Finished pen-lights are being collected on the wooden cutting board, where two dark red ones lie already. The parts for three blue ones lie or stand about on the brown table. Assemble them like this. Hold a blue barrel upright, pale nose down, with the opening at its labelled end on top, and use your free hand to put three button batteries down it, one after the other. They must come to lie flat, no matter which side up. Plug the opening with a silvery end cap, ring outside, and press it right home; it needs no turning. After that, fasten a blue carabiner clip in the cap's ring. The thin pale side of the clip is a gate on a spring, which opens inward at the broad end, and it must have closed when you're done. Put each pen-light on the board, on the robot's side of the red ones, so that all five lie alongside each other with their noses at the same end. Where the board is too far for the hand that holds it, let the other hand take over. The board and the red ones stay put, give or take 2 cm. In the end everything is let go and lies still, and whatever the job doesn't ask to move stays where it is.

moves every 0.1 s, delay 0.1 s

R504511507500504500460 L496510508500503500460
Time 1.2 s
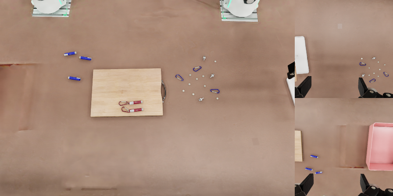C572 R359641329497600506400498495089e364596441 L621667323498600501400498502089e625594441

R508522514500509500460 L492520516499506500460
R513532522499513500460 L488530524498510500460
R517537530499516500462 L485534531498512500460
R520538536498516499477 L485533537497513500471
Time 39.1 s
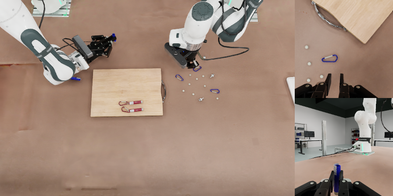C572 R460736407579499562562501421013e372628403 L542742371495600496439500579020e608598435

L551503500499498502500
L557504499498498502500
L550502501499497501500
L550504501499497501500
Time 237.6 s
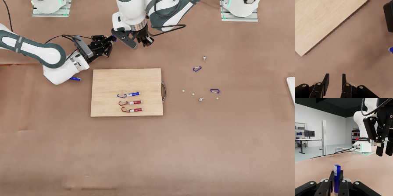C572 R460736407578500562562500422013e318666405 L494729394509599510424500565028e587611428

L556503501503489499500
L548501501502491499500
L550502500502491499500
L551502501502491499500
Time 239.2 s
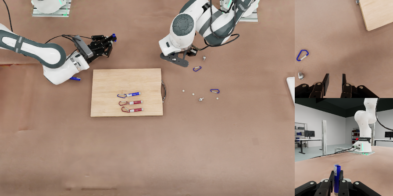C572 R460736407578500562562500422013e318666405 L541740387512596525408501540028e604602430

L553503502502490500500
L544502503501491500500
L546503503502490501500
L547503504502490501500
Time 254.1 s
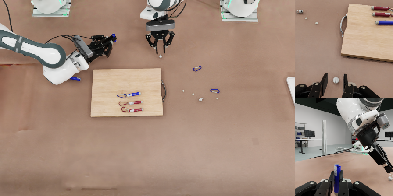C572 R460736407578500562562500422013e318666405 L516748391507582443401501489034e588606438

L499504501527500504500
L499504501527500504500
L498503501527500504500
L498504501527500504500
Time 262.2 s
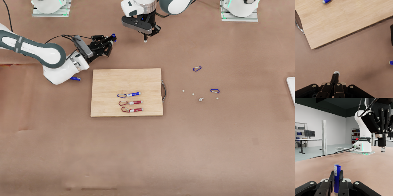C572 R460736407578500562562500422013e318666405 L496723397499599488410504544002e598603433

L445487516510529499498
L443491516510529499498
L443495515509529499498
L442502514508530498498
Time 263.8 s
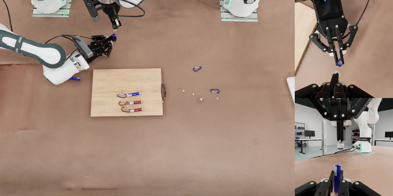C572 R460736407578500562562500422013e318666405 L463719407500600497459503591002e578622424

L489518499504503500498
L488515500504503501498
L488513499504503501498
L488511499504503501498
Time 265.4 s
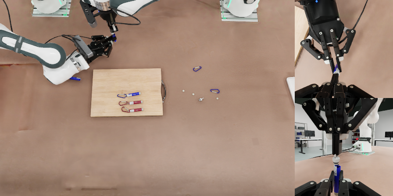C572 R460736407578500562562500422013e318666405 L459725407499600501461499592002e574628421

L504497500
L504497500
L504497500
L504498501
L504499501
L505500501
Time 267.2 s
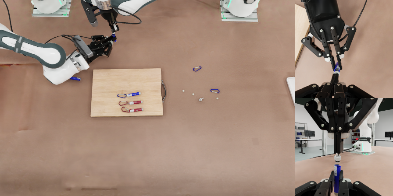C572 R460736407578500562562500422013e318666405 L461725407500600500462500592002e575626422

L499506499
L498507499
L498507499
L496507498
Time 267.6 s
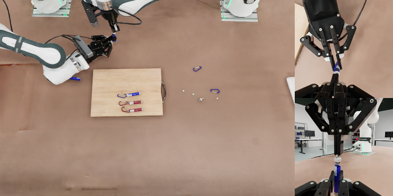C572 R460736407578500562562500422013e318666405 L461726408500600500462500592002e575626422

L495506497
L494506497
L492506496
L492506496
L492506496
L492505496
L492505497
L492505497
L493505498
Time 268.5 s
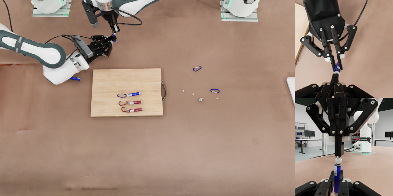C572 R460736407578500562562500422013e318666405 L461726407500600500462500592002e575627421

L493504500
L495503500
L497502500
L498501499
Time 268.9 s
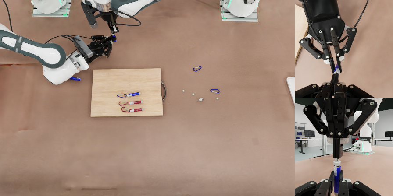C572 R460737407578500562562500422013e318666405 L460727407500600500461500592002e574628422

R501498501
R502498501
R502498501 L500501500499501501498
R502498501 L500502500498501503499
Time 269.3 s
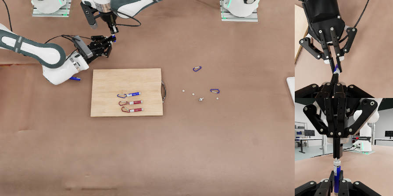C572 R460737407578501562562501422013e318666405 L460727407500600501461499592002e574628421

R502498501 L500504500497501505499
R502498501 L501506501497501507499
R502496501 L502508501496501509499
R504492501 L503508501496501509499
R506487501 L505506501497500508499
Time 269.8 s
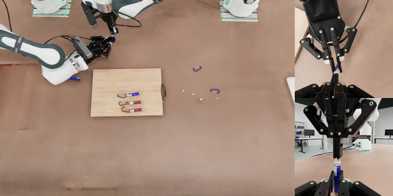C572 R459738407578502562562502421013e318665405 L459729407496600499461500592002e575628421

R507485502 L506505501497500506499
R508484502 L506501501498501504499
R508484502 L506501501498501503499
R508484502 L506501501498501502499
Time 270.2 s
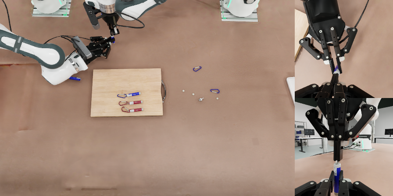C572 R458739407578502562562502421013e318665405 L459731407492600497461499592002e576626421

R508484502 L506501501
R508484502 L506501501
R508484502 L506501501
R508484502 L506501501
R508484502 L506501501
R508486502 L506502501
R508488502 L506503501
R508488502 L506503501499501502525
R508487502 L506503501499501502525
R508488502 L506503501499501502524
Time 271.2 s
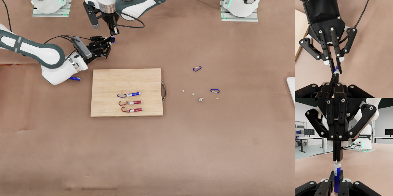C572 R458739407578502562562502422013e318665405 L458730407492600497461499592003e576626421

R505493499 L509503500498500501510
R502499497 L510502498
R500502496 L511501498
R500502496 L511499498
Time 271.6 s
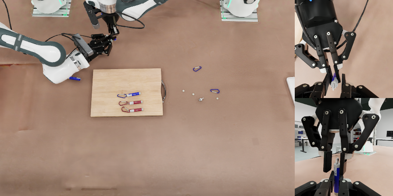C572 R460735408577501563563500423013e318665405 L457732407489599497462499592027e576626420

R501501496 L511497498
R501500496 L508496499
R500500497 L506496500
R499500498 L502496500
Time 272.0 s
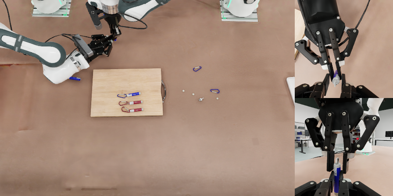C572 R460735408578500562562501422013e318665405 L459732407490599497461499592027e578625420

R499501499 L499497500
L498498500
R499503500 L497486500
R499504500 L498474501
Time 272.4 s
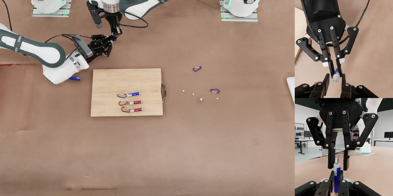C572 R460735407579499562562501421013e317666405 L461731407490599495461501592027e578623421

R499504501 L499468500
R499503501 L502466500
R500503502 L512476494503500499500
R500502502 L521487488504500499500
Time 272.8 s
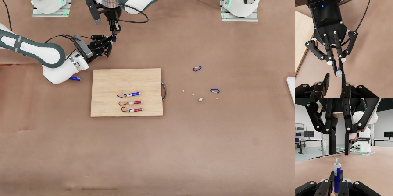C572 R460736407579499561561501421013e317666405 L460723405489599492461503592027e580621422

R500502502 L530498482505493499500
R500502502 L536505479505486499500
R500502501 L537507480505480499500
R500502501 L536507482504475500500
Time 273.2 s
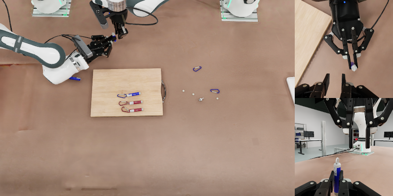C572 R460736407579499561561501421013e317666405 L469722398491599493453502588027e585617422

R500502501 L537507484503473500500
R500502501 L537506485503473500500
R500502501 L538505486503473500500
R500502501 L539505486502473501500
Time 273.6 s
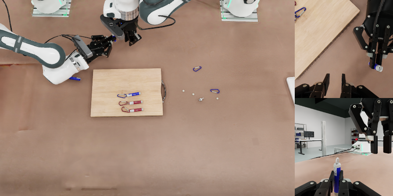C572 R460736407579499562562501421013e317666405 L480726392494600492431502572027e590613422

L539505486502472501500
L539505487502472501500
L539504487503472501500
L538504487503473501500
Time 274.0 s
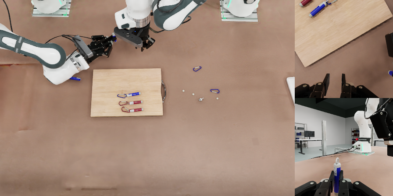C572 R460736407578499562562500422013e318666405 L492729386497600492413502550027e595609424

L537504486502473501500
L536504486502473501500
L535504487502472502500
L535504487502472502500
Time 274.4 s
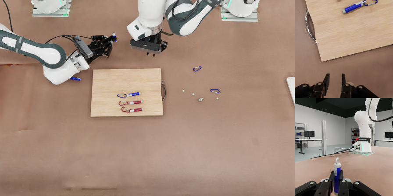C572 R460736407578499562562500422013e318666405 L505731380500600492403502524027e599606426

L535504486502472502500
L535505486502473502500
L534505486502473502500
L533505486502473502500
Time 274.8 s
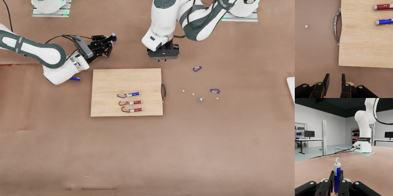C572 R460736407578500562562500422013e318666405 L517734374502600493400502495027e602604427

L533505486502473502500
L532504486502473503500
L532504486502473503500
L533504486502473503500
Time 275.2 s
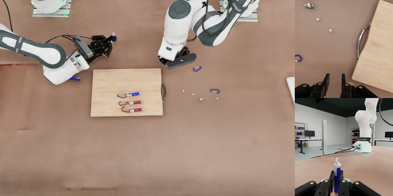C572 R460736407578500562562500422013e318666405 L529737369503600495405502467027e605602428

L533505486502473503500
L532505485502473503500
L531505485501473503500
L531505485501473503500
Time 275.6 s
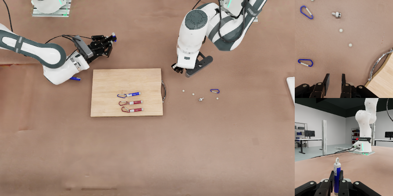C572 R460736407578500562562500422013e318666405 L542739363504600497418501442027e608601428

L531506485501473503500
L531506485501473503500
L531506484501473503500
L531506484501473503500
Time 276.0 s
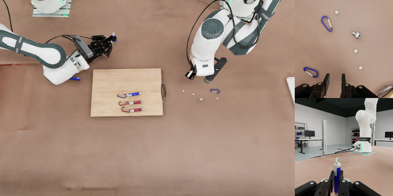C572 R460736407578500562562500422013e318666405 L552741358503600498435500424027e611601428

L530506484501473503500
L530506484501473503500
L530506483501473503500
L528507484501474503500
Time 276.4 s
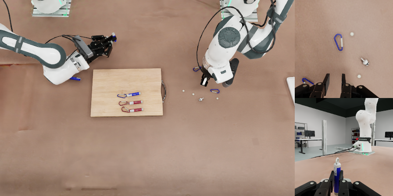C572 R460736407578500562562500422013e318666405 L566744352503600499463500407027e614601427

L518505488501481503500
L512509490501484503500
L507512492501487503500
L505515492501488503500
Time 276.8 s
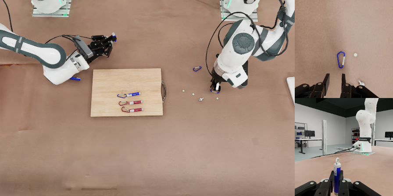C572 R460736407578500562562500422013e318666405 L575745348502600499483500401027e616601426

L503516492501490503500
L499519493501493502500
L494520494501496502500
L491521495502499502500
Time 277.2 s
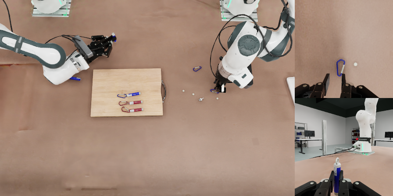C572 R460736407578500562562500422013e318666405 L579747347502600499493499400027e616602425

L489521496
L489519495
L490518494
L490518493
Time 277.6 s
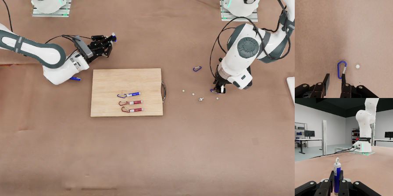C572 R460736407578500562562500422013e318666405 L579750348502600500494500400027e616603423

L490516492
L490514492
L490512492
L490510492
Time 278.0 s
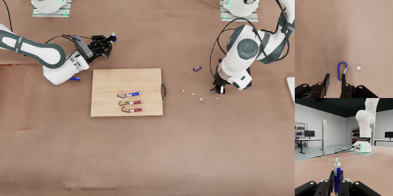C572 R460736407578500562562500422013e318666405 L579752348501600500495500400027e616604422

L489510492
L490509492
L492507493
L495505495
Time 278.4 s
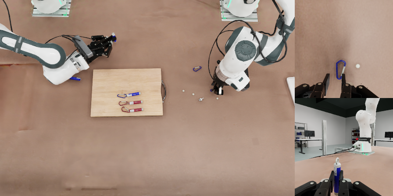C572 R460736407578500562562500422013e318666405 L577754347501600500494500400027e615605420

L499502498
hold
L502497501
L501496502
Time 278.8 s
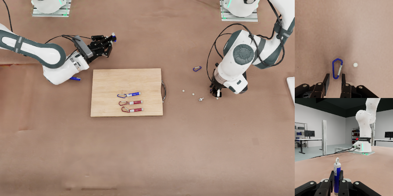C572 R460736407578500562562500422013e318666405 L576756346501600501494501400027e614607418

L501496502
L501496502
L501496502
L501496502
L501496502
L501496502
L501496502
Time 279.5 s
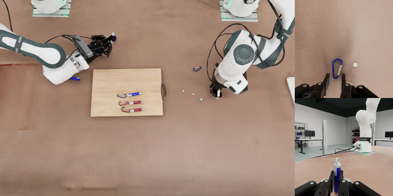C572 R460736407578500562562500422013e318666405 L576755346500600501494501400027e614607418

L501497503
L501499504
L501500505
L501501505
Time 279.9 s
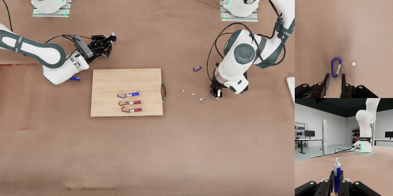C572 R460736407578500562562500422013e318666405 L576754345500600500493500400027e615606419

L501500504
hold
hold
hold
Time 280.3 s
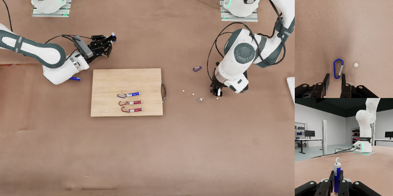C572 R460736407578500562562500422013e318666405 L577755346500600501493501400027e615606419

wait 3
L500503499
L500506498
L500508498
L500509498
L499510497
L499511497
L499511496
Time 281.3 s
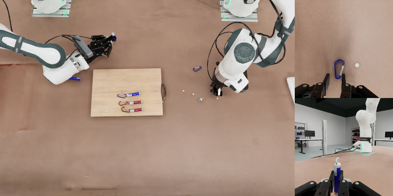C572 R460736407578500562562500422013e318666405 L577755347501600501493501400027e615606419

L499512496
L499513495
L499513495
L499514494
L498515494
L498515494
L498514493
L498513493
L498512492
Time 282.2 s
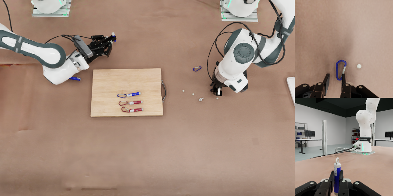C572 R460736407578500562562500422013e318666405 L577756348501600502493502400027e615606419

L498511492
L499509492
L499505493
L500500500
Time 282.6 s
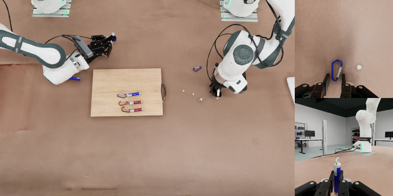C572 R460736407578500562562500422013e318666405 L577758347500600501494501400027e614607417

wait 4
L500501501
L500502501
L501502501
L501503501
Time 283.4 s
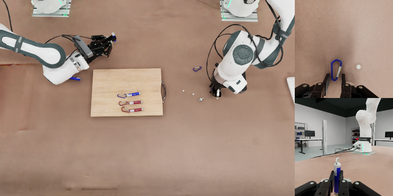C572 R460736407578500562562500422013e318666405 L577758347500600501494501400027e614607417

L501503501
L501503501500500500473
L501503501500500500473
L501503501501500500475
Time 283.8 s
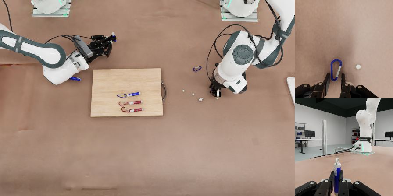C572 R460736407578500562562500422013e318666405 L577758347500600500494500400019e614608417

L501503503501500500488
L501503503501500500488
L501503503501500500488
L501503503
L501503503
L501503503
L501503503
L501490503
L501477503
L494461506501506500490
L488445510501513500490
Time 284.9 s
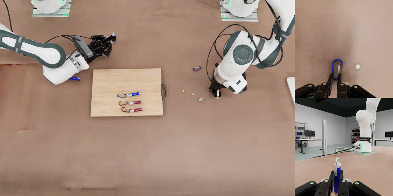C572 R460736407578500562562500422013e318666405 L577758347500600501493501400013e614607418

L475443516500516500490
L466448522500516500490
L462459527500515501490
L472472524500511501490
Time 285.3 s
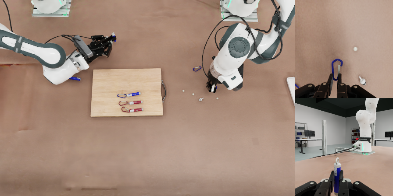C572 R460736407578500562562500422013e318666405 L569747349501600501478501402013e613603423

L472477525500511500490
L472478526501511500490
L468475528500513500490
L475475523500510500490
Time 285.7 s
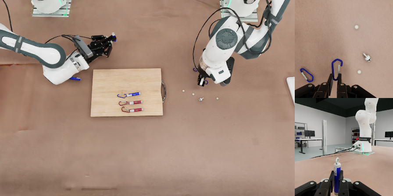C572 R460736407578500562562500422013e318666405 L559745355500600501467501406013e611602426

L473473523500511500490
L472472523500512499490
L467471525500513499490
L474473520499510499490
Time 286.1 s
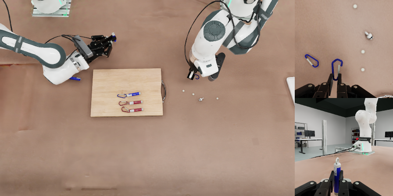C572 R460736407578500562562500422013e318666405 L549743362500600502456501410013e609601428

L472473519499511500490
L471473519499512499490
L467472521499514499490
L474474516499511499490
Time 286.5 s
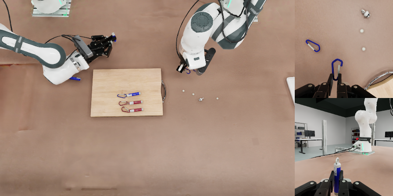C572 R460736407578500562562500422013e318666405 L539740368499600502446501416013e607601430

L472474517499512499490
L471474517499513499490
L467474519499514499490
L474476515498511499490
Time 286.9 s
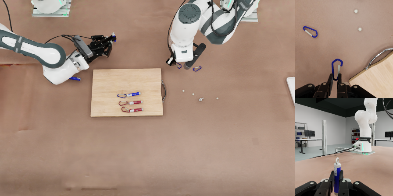C572 R460736407578500562562500422013e318666405 L529737374499600502437501422013e604601432

L471477515498512498490
L470478515498513498490
L464478517499514498490
L470481513499511499490
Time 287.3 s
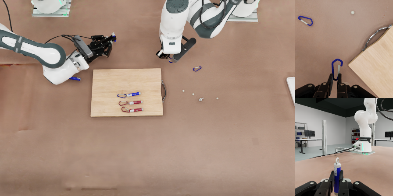C572 R460736407578500562562500422013e318666405 L520733380499600501428500430013e602601434

L468482513499512499490
L466484514500513499490
L461483516500515499490
L467485512500512499490
